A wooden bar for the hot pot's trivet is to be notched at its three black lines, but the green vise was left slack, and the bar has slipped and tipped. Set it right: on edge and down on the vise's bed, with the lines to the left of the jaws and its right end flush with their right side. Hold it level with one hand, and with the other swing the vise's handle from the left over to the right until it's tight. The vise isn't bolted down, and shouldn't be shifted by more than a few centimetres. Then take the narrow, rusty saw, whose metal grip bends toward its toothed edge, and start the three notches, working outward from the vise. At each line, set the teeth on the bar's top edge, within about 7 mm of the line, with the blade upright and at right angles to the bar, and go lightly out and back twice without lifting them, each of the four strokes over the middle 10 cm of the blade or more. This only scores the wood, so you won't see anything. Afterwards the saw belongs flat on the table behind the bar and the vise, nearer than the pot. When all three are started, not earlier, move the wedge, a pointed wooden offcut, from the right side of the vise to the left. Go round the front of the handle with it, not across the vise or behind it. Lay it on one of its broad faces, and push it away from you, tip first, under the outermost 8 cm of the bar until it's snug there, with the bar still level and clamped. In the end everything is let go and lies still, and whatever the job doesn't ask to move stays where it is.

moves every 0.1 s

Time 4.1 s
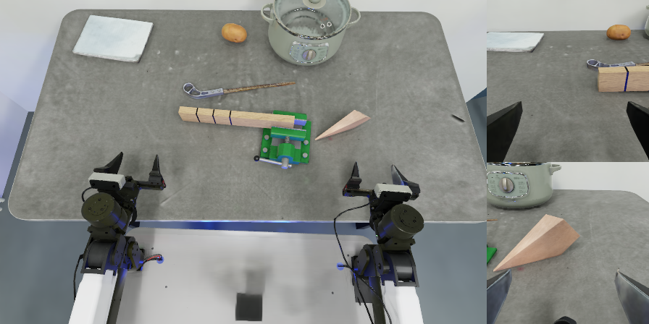C569 R583670315507525597600500493088 L434668320509525597600499491088

L502501506498505503500
L505503511496510506500
L509498516496515508494
L510494518497518509494
L510494519498519510493
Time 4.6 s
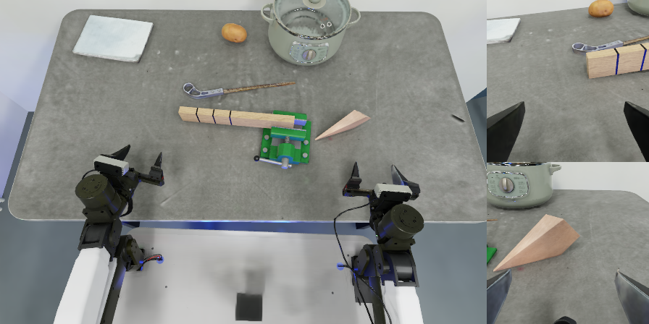C569 R583670315507525597600500493088 L436671325521536591597504476083

L511496519497520510500
L510498518497519511494
L509499517496519511500
L509501517495519510495
L509503516494519510500
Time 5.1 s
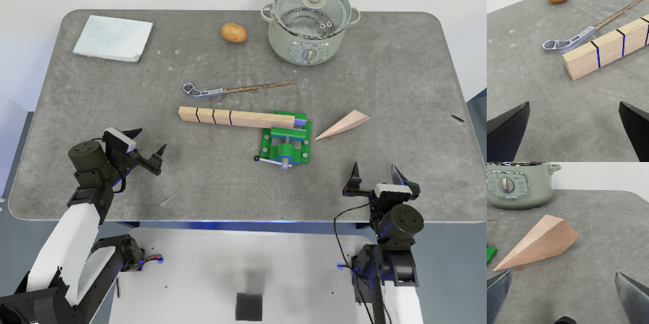C569 R583670315507525597600500492088 L440672335541550576583515446074

L510505515494518510494
L510505514493518510495
L510506513493519509494
L509506513492519509500
L510506512492519509494
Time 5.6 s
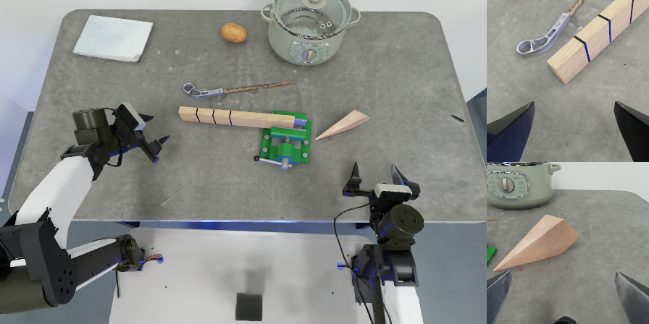C569 R583670315507525597600500492088 L444674343550565558562520424066

L510506512492519509500
L510507511492518509495
L508507511492518509500
L507508511491518509494
L507508511491518509495
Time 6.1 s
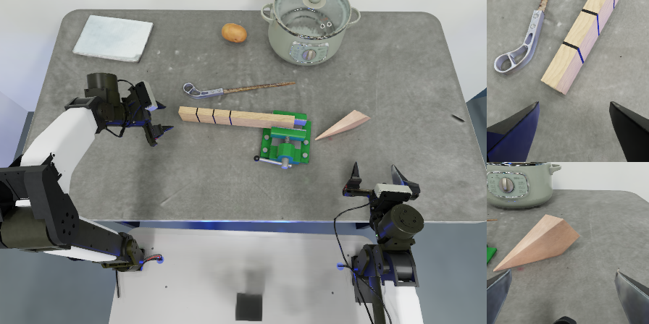C569 R583670315507524597600500492088 L447675351553576537538518409059

L508508510491518509494
L507508510491518510500
L507508509490518510495
L506508507490517509500
L504507502493511505500
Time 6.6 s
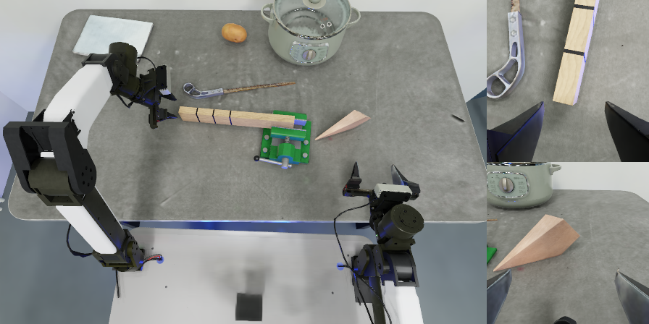C569 R583670315507524597600500492088 L451677359546588513508511401051

L503506500493509504495
L503504502494509504495
L503505502494509505500
L503505500494509504500
L502505498495506502500
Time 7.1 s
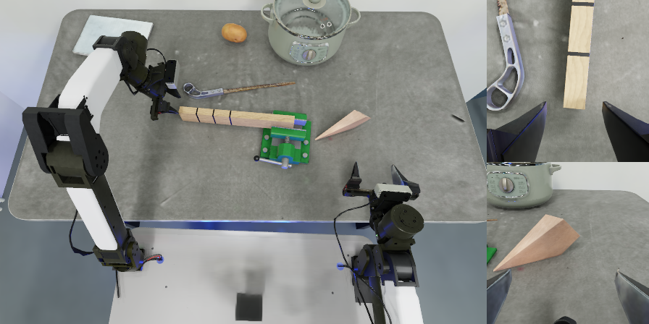C569 R583670315507524597600500492088 L452678362541591504494506400046

L502505498495505502500
L502504501495506503500
L503505501494507503500
L502505498495505502500
L500505495496502501500
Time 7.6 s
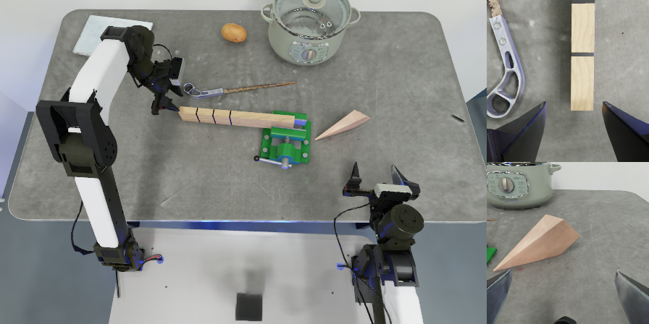C569 R583670315507524597600500492088 L453679364537593498487503401046

L500503495497501500500
L501503496497501500500
L501503496497501499500
L501504496
L501503496
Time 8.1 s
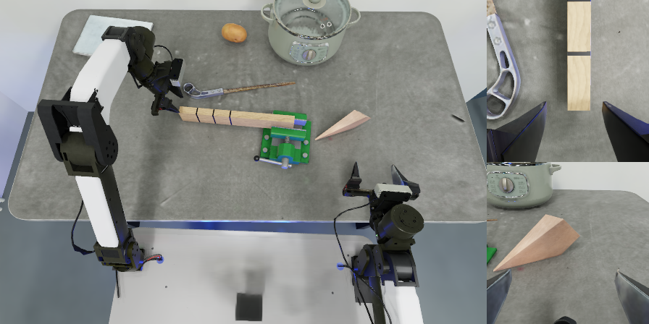C569 R583670315507524597600500492088 L453679363536593496486501401046

L501501498
hold
hold
hold
hold
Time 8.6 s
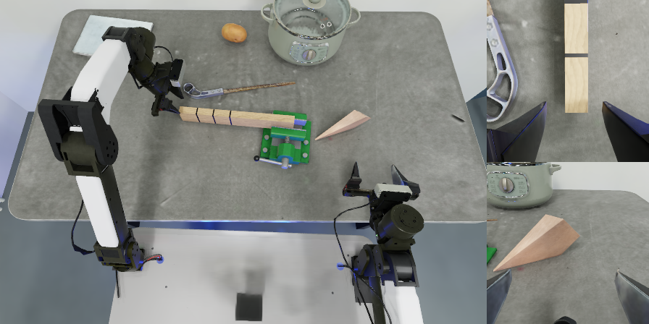C569 R583670315507524597600500492088 L453680363537593495486500401046

hold
R491500501497495498500 L505509498
R481501502494490495500 L509518497
R473497503493486492493 L511522499
R471488505495484492493 L510520502
R472486506495484492493 L507515503
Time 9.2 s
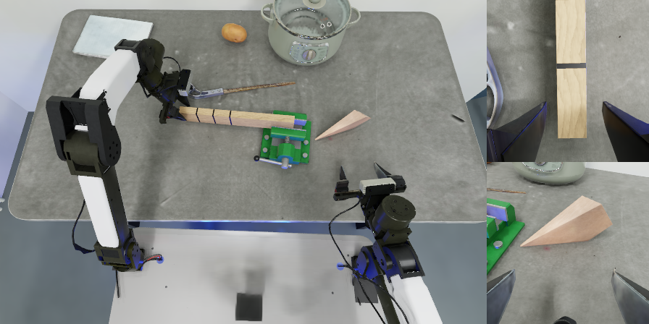C569 R573674316492539592599491512081 L457688361537593494485499401046

R470487506494483492500 L504511502
R468487505494483492494 L502505502
R469488506495483492500 L500502502
R470490506494483492494 L500501501500499501460
R469491506493483492500 L500501501500499501460
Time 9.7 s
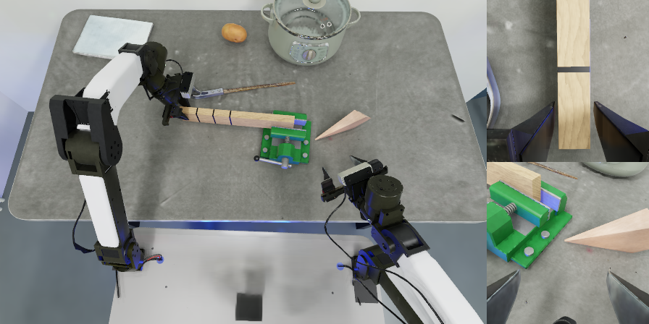C569 R559674318475555580590483540072 L458690361537593494485500401027

R467490505493483493494 L500500501501499501469
R468491505493483493500 L499500501501499501479
R468492505493482493494 L504494500501499503479
R467493505493482492500 L508487499501499506479
R467493505492482492495 L514483499501500508490
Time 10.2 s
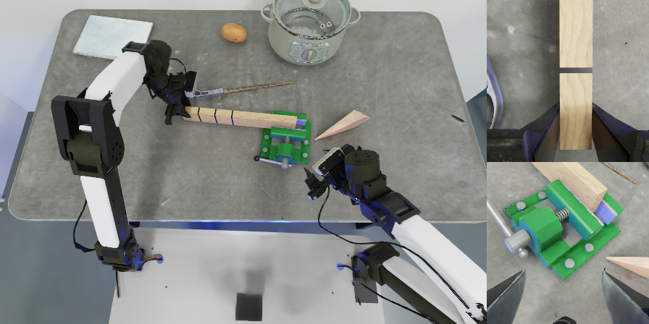C569 R546674319464569563575481563064 L459689361535594495486500401022

R468493505492482493500 L517483498501500508490
R468494504492482493494 L517490498501499506490
R467495503492482493495 L516495498501499505490
R467495503492482493494 L509497499500499503490
R467495503491482493500 L502498500
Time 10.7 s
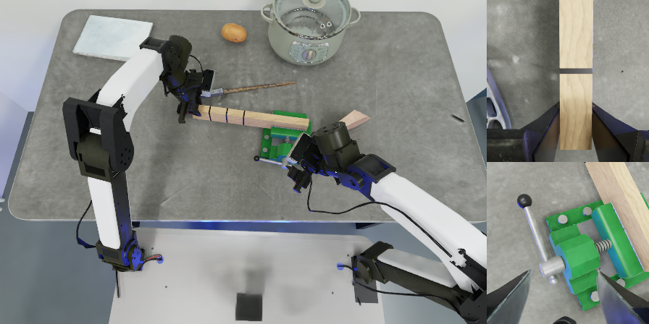C569 R531674321459583538550485586055 L467685360526596496485500401022

R467495503491482493494
R470495502491483493500
R480495501494488496500
R483496501495490497500
R482495501496490497500
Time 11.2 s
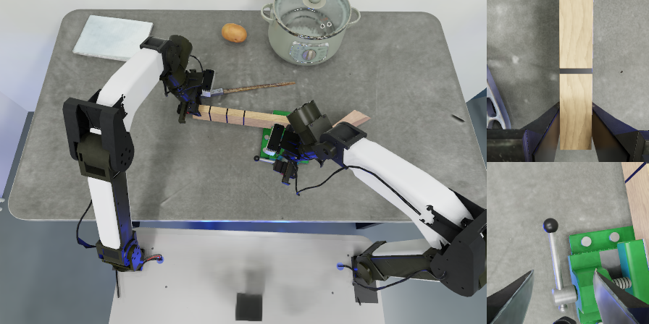C569 R522674322462590520532492595050 L467685360526597496486500401022

R480495501496490498500
R484496501496492498500
R489496501497495499500
R490495501497495499494
R489495501497495499494
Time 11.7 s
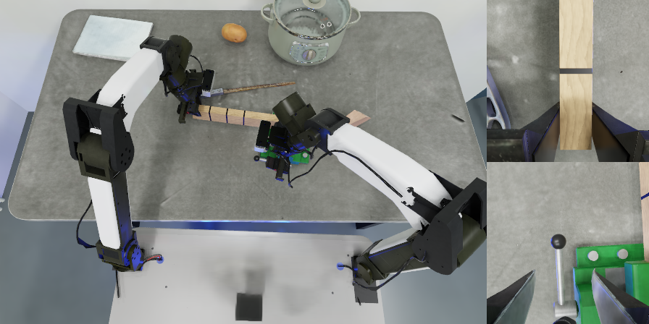C569 R517674323465593511521497598047 L467685360526597496486500401022

R487496501497494499500
R488496500497494499500
R489496501498495500500
R492496501499497501500
R494496501
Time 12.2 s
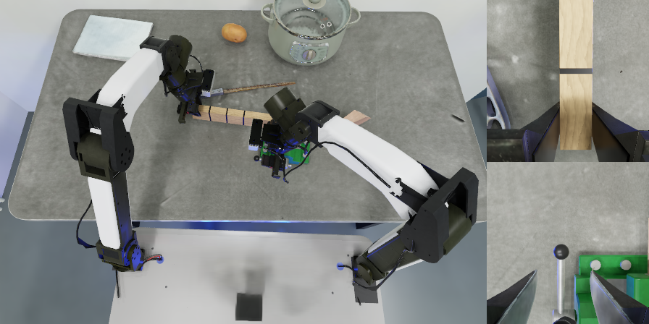C569 R514674323467594506515499599044 L467685360526597496486499401022

R494496500
R494496500
R494496501
R497497501
R498498500
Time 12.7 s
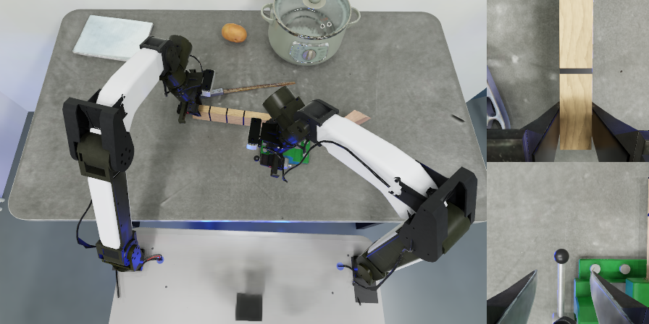C569 R512673323466594505515500599044 L467685360526597496486499401022

hold
hold
hold
hold
R496507500500500500494
R492514500500500500494
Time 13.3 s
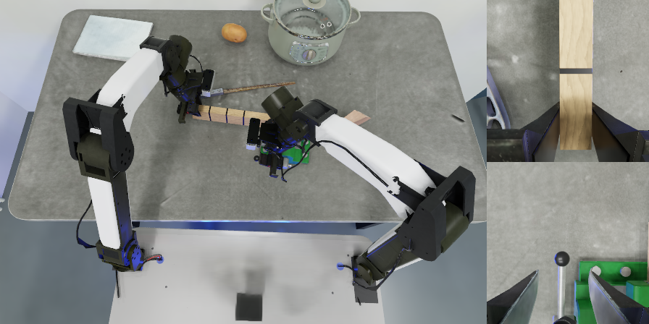C569 R512674323466594505514500599042 L467685360526597496486499401022

R489522501500500500494
R489526501
R492522502
R494516502
R496511503
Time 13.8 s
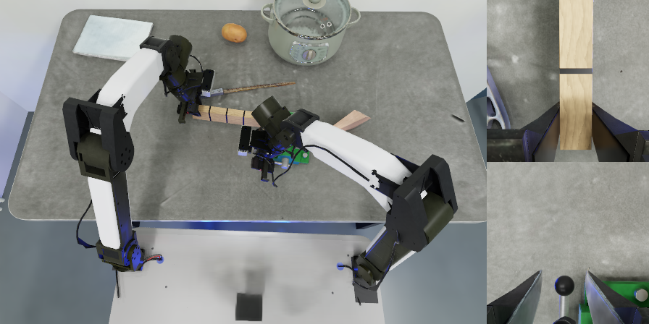C569 R507683323465594504513500599036 L467685360526597496486499401022

R498509502
R500506502
R501503501
R501503501500501499464
R501502501500501499464
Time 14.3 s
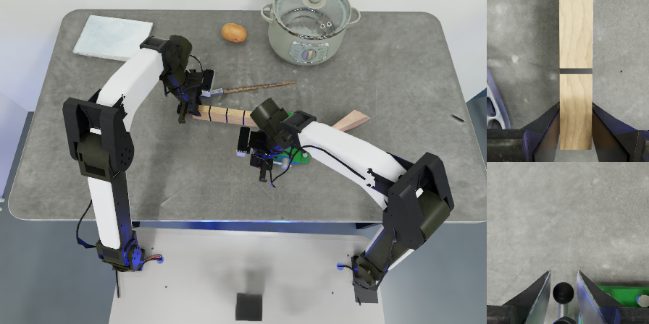C569 R506685324465594504513500599019 L467685360526597496486499401022

R502502501500501499479
R502502501500501499484
R501502500500501499484
R501501501500501499484
hold
R501501500
R503495500
R504488500
R507482499
R510476499
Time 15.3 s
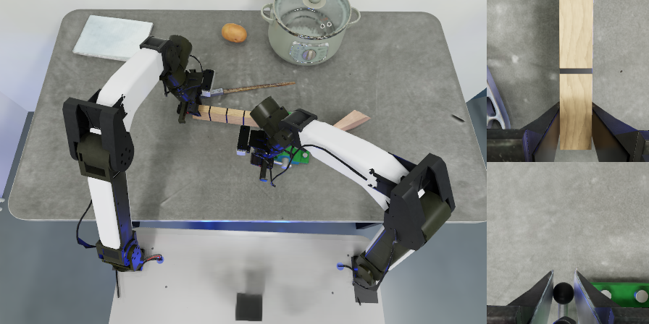C569 R507682324466594505514500599016 L467685360526597496486499401022

R514472498
R517471497
R524471496
R530472495
R536477495
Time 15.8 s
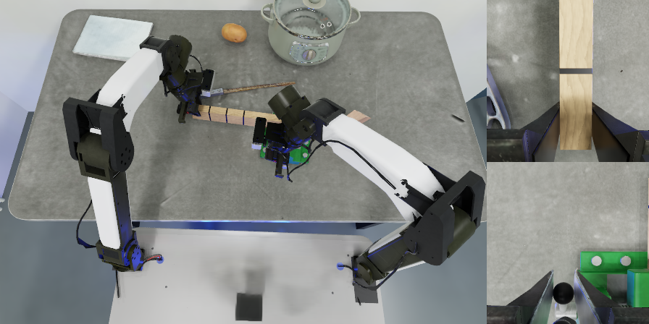C569 R516671322466594504515501599017 L467685360526597496486499401022

R538482495
R528488495
R530495495
R536499495
R535500495
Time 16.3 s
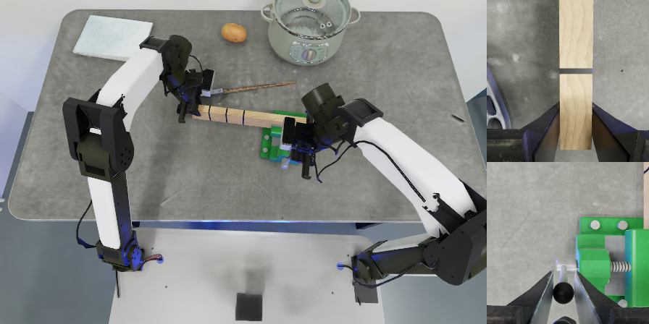C569 R530669320463593504515501599017 L467685360525597496486500401022

R534507495501498497490
R537514495501499497490
R534514495501499496490
R531522496500499495490
R530529495500499494490
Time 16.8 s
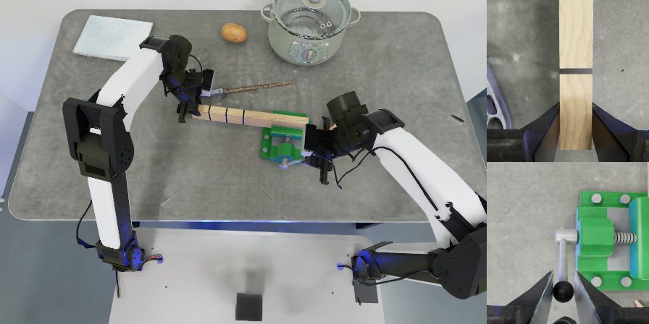C569 R539673319459591506514500599017 L467685361525597496486500401022

R526524496500500493490
R517522497501499495490
R513523498501499496490
R511521498500498496490
R508518498500498496490
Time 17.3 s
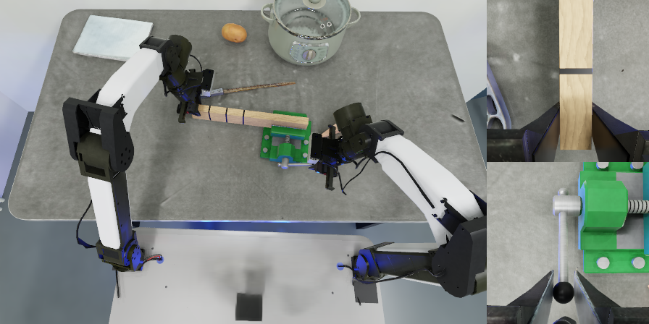C569 R545682318462592506516500599016 L467685361525597496486500401022

R507520498500499496490
R506520499500499496490
R505518499500498497490
R504516499500498497490
R502515499500498497490
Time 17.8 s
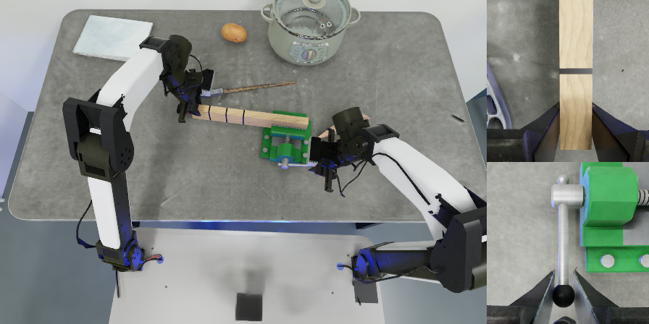C569 R546687318463593506516500599014 L467685361525597496486500401022

R502517499500498497490
R501516500
R500514500
R500511500
R500509500
